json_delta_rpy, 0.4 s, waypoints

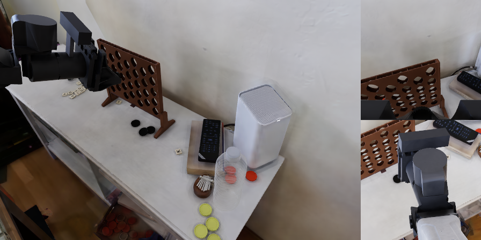R 438 -81 228, 94 -7 -32, -12 -98 -15, 28. Camera 192 -574 573, 51 51 -69, 70 -71 -1

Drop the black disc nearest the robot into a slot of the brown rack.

{"arm": {"position": {"x": 11.4, "y": 24.2, "z": 41.9}, "rotation": {"roll": -8.5, "pitch": -14.6, "yaw": 11.2}, "grip": 0.31}}
